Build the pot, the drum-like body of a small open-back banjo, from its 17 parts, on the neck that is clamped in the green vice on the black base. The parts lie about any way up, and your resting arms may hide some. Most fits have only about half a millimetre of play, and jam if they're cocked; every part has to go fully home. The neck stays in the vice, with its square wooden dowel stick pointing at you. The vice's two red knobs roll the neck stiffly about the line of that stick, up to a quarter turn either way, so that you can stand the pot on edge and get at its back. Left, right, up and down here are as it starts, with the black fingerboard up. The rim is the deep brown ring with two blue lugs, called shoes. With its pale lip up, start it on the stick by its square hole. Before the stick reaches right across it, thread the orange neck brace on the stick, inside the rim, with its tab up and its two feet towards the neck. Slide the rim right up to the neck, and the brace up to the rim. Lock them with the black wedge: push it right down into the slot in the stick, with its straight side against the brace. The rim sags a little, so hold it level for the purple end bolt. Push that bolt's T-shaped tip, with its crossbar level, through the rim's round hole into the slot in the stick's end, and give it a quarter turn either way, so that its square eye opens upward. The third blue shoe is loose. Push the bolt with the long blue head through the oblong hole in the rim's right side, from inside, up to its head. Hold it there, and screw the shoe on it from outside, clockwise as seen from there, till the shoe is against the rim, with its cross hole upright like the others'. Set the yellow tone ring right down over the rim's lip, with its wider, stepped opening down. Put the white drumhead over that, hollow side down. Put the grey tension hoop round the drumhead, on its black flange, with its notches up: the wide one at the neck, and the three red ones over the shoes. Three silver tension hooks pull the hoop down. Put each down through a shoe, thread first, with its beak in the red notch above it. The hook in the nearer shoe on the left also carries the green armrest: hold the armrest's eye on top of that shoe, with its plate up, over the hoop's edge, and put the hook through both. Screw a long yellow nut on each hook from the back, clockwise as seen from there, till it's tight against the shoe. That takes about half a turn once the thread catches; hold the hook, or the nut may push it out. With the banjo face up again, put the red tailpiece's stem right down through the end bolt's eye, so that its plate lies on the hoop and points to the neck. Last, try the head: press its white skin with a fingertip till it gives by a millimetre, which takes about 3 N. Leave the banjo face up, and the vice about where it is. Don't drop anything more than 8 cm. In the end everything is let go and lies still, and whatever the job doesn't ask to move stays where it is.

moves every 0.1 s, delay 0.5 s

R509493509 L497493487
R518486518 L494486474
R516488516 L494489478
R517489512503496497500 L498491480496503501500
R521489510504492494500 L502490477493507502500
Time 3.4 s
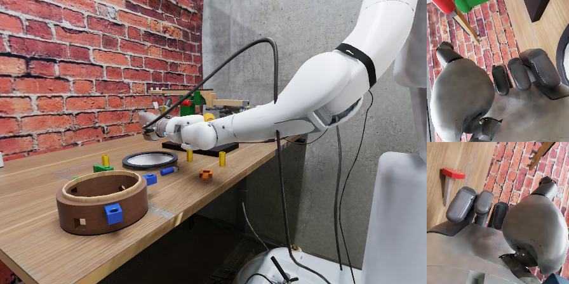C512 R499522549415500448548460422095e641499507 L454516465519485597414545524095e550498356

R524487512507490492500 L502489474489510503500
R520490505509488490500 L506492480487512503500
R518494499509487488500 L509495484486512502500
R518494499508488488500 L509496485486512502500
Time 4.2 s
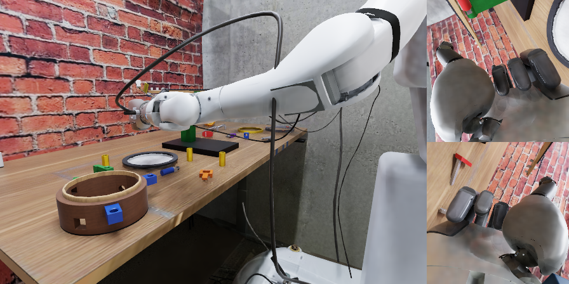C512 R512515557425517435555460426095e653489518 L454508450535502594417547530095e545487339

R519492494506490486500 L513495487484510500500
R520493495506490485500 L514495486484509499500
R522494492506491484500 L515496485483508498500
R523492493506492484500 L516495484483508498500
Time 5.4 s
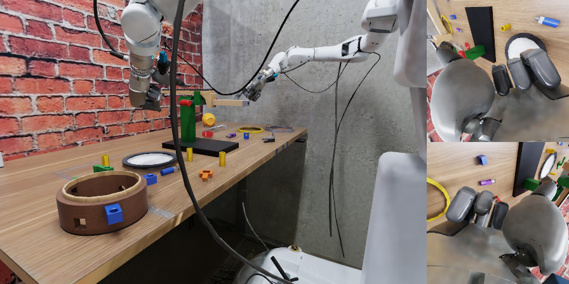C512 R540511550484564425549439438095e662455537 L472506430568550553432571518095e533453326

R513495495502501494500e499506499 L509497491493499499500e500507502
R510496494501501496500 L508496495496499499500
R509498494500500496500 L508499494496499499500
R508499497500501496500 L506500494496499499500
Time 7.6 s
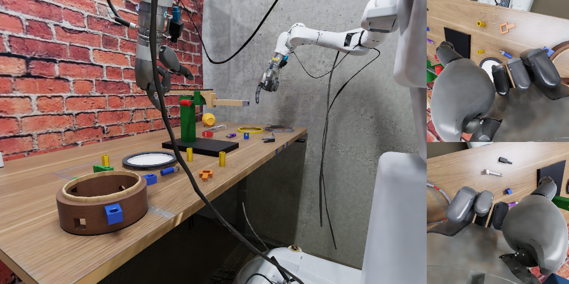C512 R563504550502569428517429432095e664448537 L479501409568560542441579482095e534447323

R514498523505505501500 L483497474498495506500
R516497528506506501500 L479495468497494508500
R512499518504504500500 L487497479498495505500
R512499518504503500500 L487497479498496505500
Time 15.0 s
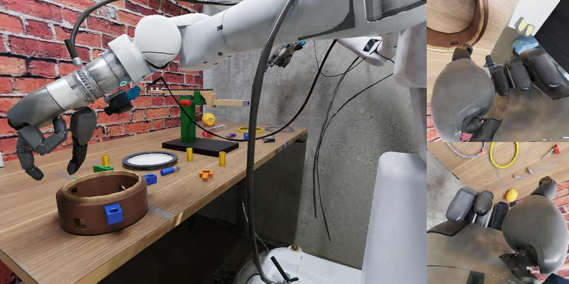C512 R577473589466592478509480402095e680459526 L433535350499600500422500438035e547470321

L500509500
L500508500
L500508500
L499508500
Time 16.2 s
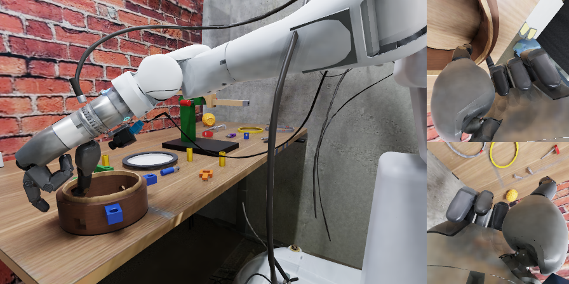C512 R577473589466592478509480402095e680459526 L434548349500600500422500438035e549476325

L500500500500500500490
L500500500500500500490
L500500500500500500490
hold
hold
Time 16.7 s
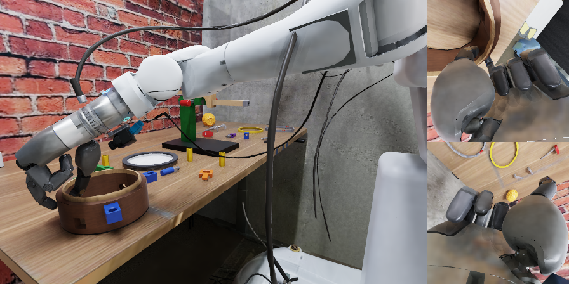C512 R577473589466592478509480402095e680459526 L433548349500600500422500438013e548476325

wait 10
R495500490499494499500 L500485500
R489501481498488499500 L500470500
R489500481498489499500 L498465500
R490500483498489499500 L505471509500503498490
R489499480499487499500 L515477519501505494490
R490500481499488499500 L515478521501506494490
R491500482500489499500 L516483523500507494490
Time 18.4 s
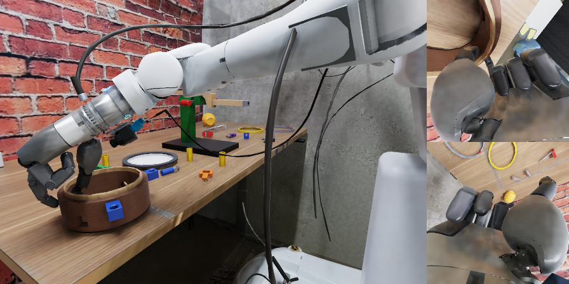C512 R576473587468592476515479403095e680459527 L434546350501600500422500438013e548474324

R491500482501488499500 L521489526499508492490
R491500481501488499500 L524492529499510491490
R491500481501488499500e501492502 L523493529499510492490
R491500480501487499500e501492502 L523494528499511493490e498496500
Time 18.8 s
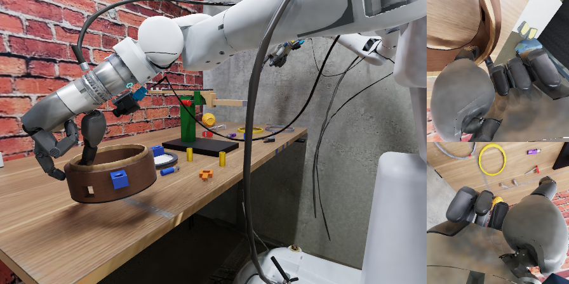C512 R571474578475592469531477408095e680459527 L437535354506600500419505441013e546467320

R493500482502488499500 L523495528499511493490e499501501
R493500482502488500500 L523495529499511494490
R492500481502487500500 L523494529499511495490
R493500482502488500500 L523494528498511495490
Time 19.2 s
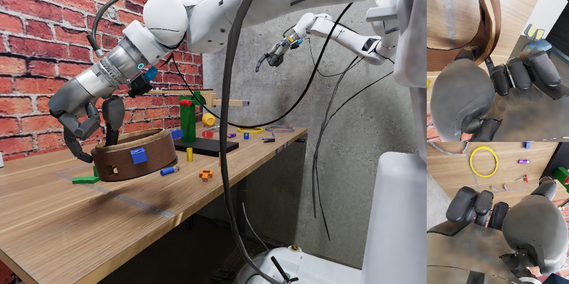C512 R567474571482592466546478414095e679458527 L446531364517599499414514451013e544461319

R493500482502488501500 L524494527498512495490
R492500480502487501500 L525494528498513496490e500507502
R493500482502488501500 L523495526499512496490e501512503
R493500482503488501500 L524496527500512496490
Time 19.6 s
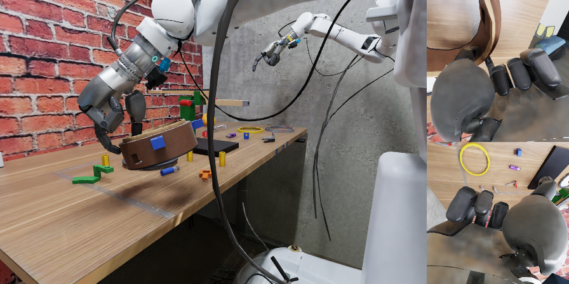C512 R564474563488593466561480423095e679456528 L455529375526596494409522464013e543459319

R493500481503488502500 L523494527499513497490
R493500482503489502500 L523494525499512498490
R492500482503488503500 L523494524499513498490
R492499480503487503500 L525495525499514498490e499505503
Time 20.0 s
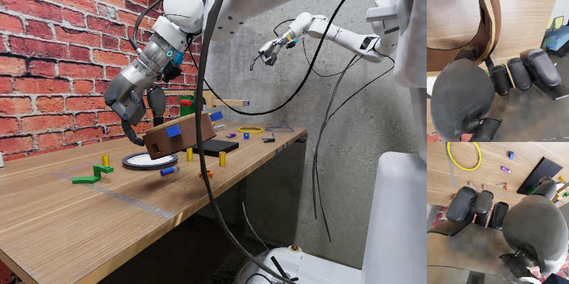C512 R561474555493594468574483435095e678456529 L465527385531594486406527478013e542458320

R493499483502489503500 L523495523499512499490e499507504
R493499483503489504500 L524495525500512499490
R492499481503488504500 L526494526501514499490
R493499481502489504500 L523495523501513499490
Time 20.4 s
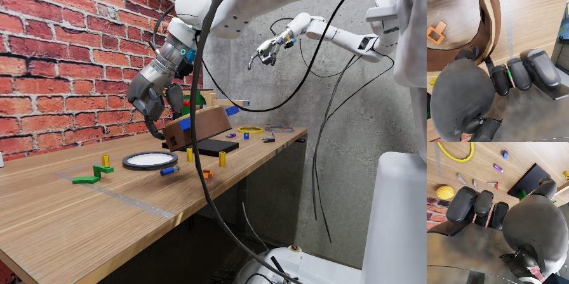C512 R558474547496596471584488448095e677455530 L475526395532593480405531494013e541459320

R493499482502489504500e492507502 L523495523501513500490
R493500480502488505500e490510502 L525494525501514500490
R493499481502489505500 L524494523501512500490
R493498481501489506500 L524494522501512500490
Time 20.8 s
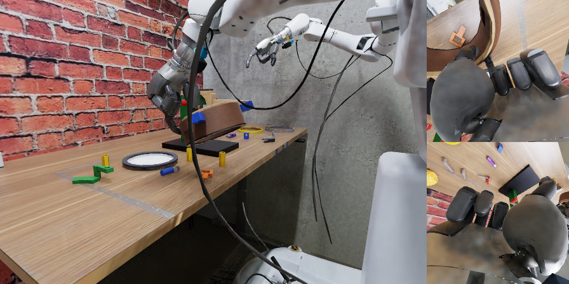C512 R555474539496596474593494463095e675455531 L484524404530592473406533510013e540460322

R492498479501488507500 L526494523502514501490
R493499481501490506500e489512501 L524494522502513501490
R493498480500490506500e488516500 L524494522503512501490
R493497476500489508500 L526494523503513501490
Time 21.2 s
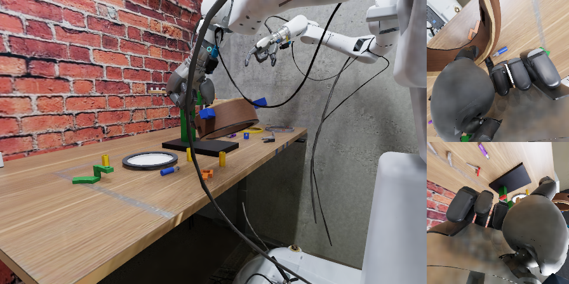C512 R552474530494597477598501480095e672457532 L495522414524592469411534529013e539461323

R494497479500490508500 L525494521503512501490
R494498479499490507500 L524493522503512501490
R493498477498489508500 L526493523504513501490
R493497478498490507500 L525493521504512501490
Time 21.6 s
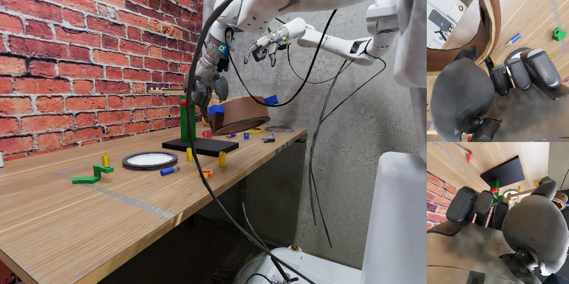C512 R550474523490597477599509494095e669459532 L503520422519593468416532544013e538462324

R494497478498491508500 L525493521504512501490
R494497476497490509500 L526493523505513502490
R495498478496491507500 L525493522505512502490
R494498478496491507500 L525493521505511501490
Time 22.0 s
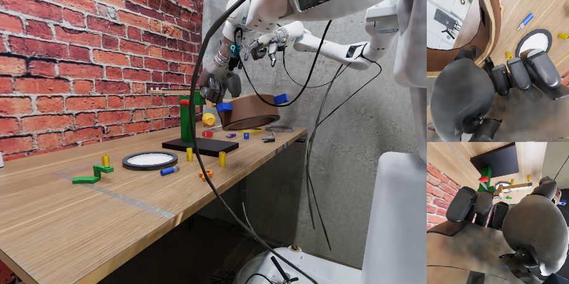C512 R548473512482595473597521511095e664465532 L514518431511594469426529561013e537465326

R494496475495490508500 L527492523506512501490e495503507
R495497476495491508500 L525492521506511501490e495501506
R496498487497496504500 L526492520506511501490
R498499497 L527492522507512501490
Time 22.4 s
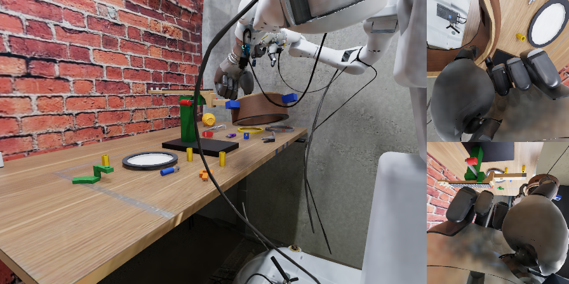C512 R546472504477592468593530521095e659469532 L523516438506596473435524572013e537467329

L526492521507511500490
L525492521507511500490
L525491524507511500490
L524492522507510500490
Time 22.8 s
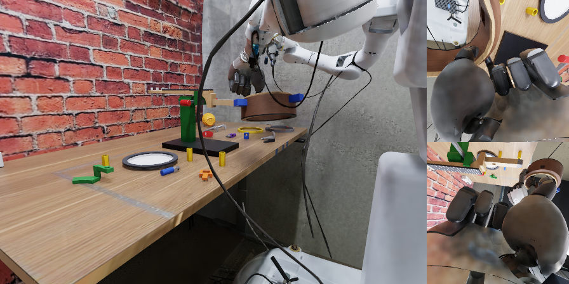C512 R544472495473587460586541530095e654474531 L533513447501598480447517583013e535469331

L518492523507509500490
L514493522506508500490
L510494521506507500490
L508495517505506500490
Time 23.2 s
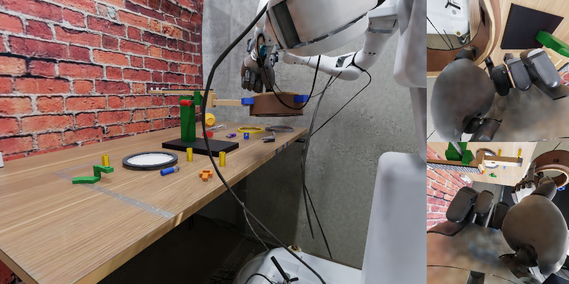C512 R544472495473587459586541530095e653474530 L543510455498599490461509591013e535473335

L504497510503503500490
L497498507
L493499506
L492499506
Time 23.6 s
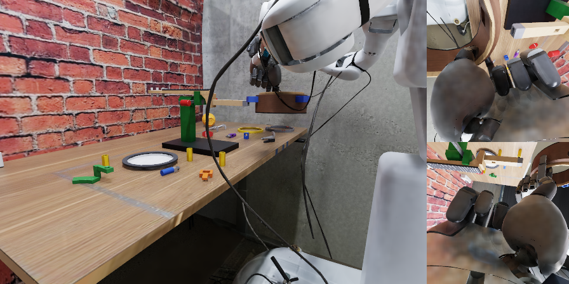C512 R544471495473587459586541530095e653474530 L550507464498600500472500596013e534478340

L493499505
L493499505
L493499505
L494499505
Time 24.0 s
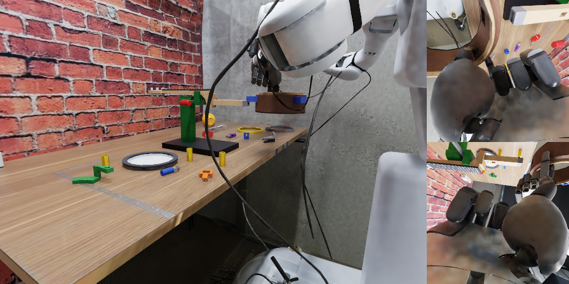C512 R544471495473587459586541530095e653474530 L550507468498600503476496597013e533479343

L496499503
L499499502
hold
hold
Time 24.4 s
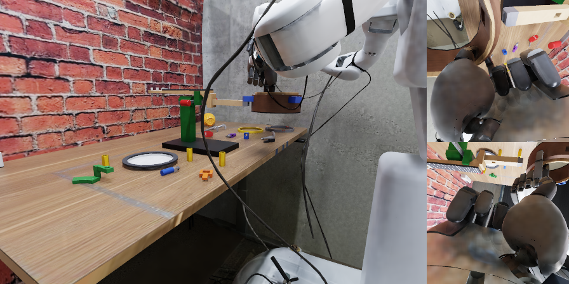C512 R544471495473587459586541530095e653474530 L548507470498600503476496597013e532479345

hold
hold
hold
hold
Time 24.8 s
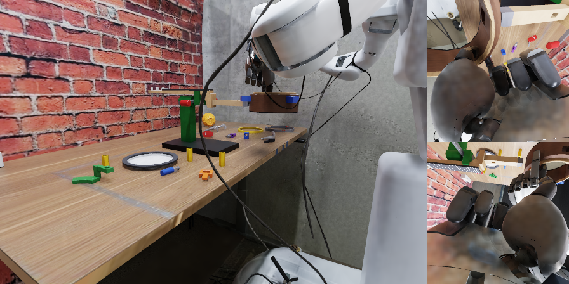C512 R544471495473587459586541530095e653474530 L547506471498600503476496597013e532479346

hold
L499499501
L499498502501501500490
L499498501
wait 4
L497500501
L494500502
L495499502
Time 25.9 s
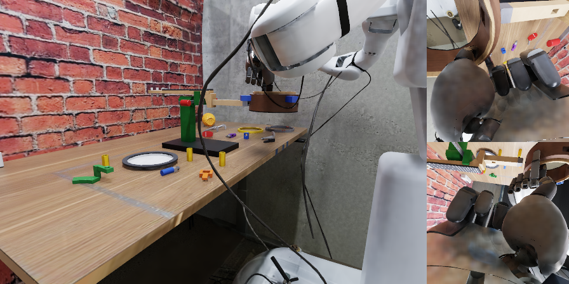C512 R544471495473587459586541530095e653474530 L547506471498600504477495597013e531479346

L498499501
hold
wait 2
L501499501
L502499502501499500490
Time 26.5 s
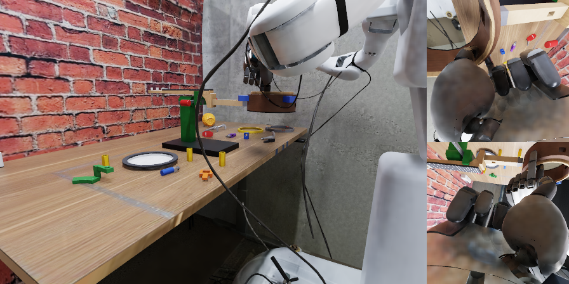C512 R544471495473587459586541530095e653474530 L545506472498600504477496597013e531479346

hold
L502501500
L502501500
hold
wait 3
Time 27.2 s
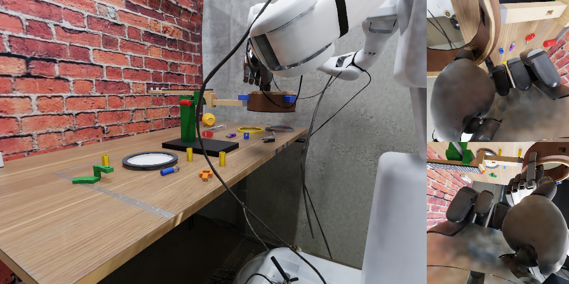C512 R544471495473587459586541530095e653474530 L545505472497600505476495597013e531479347

hold
L499501501
L497501501
L496501502
L495500503
L495499503
L495499503
L494499504
L493499504
L500500500
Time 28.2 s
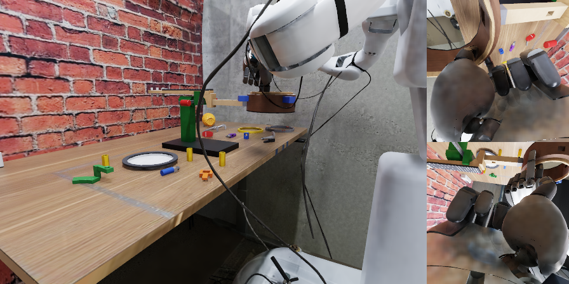C512 R544471495473587459586541530095e653474530 L545506473498600505476495597013e531479347

L500500500500500500490
hold
hold
hold
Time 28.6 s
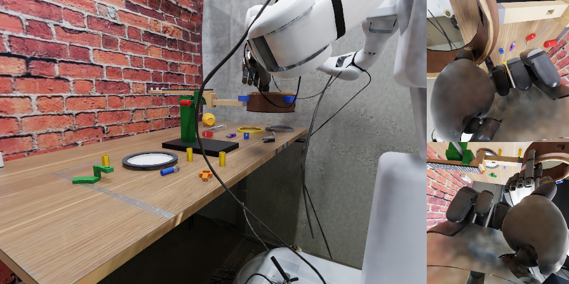C512 R544471495473587459586541530095e653474530 L544506473498600505477495597013e531479348

L499499499
L499498497
L499498498
hold
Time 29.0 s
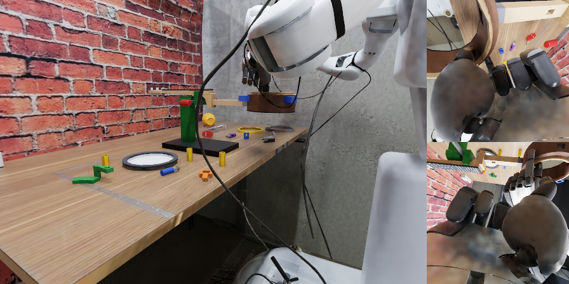C512 R544471495473587459586541530095e653474530 L544506473498600505476495597013e531479348

L499500500
L498500501
L497499502
L496499503
L495499503
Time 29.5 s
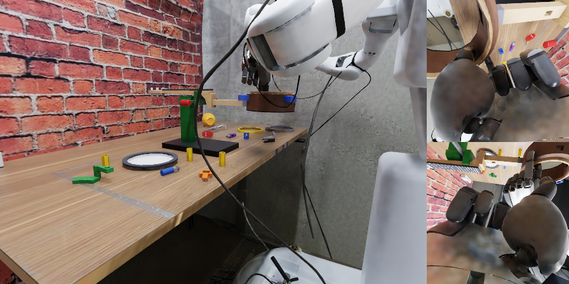C512 R544471495473587459586541530095e653474530 L544506473498600505476495597013e530479347

L495499502
L495499502
L495499503
L495499503
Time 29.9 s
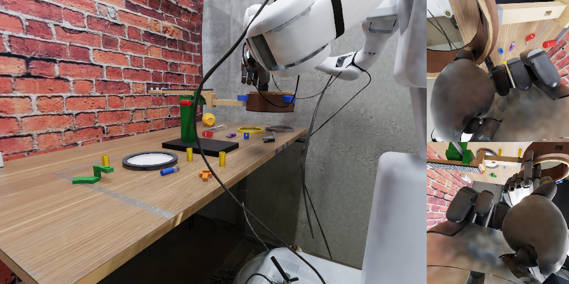C512 R544471495473587459586541530095e653474530 L543506473499600504477495597013e530479348

L494499503
L500500500
L500500500500500500490
hold
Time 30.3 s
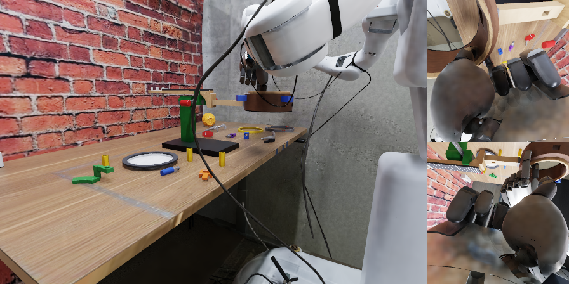C512 R544471495473587459586541530095e653474530 L542506474499600504477495597013e530479349

hold
hold
L497500502
L494500504
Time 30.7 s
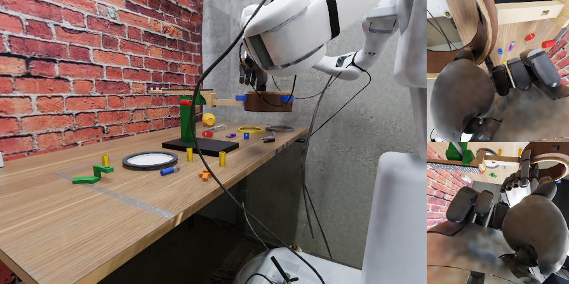C512 R544471495473587459586541530095e653474530 L542506474499600504477496597013e529478349

L493500504
L500500500
L500500500500500500490
hold
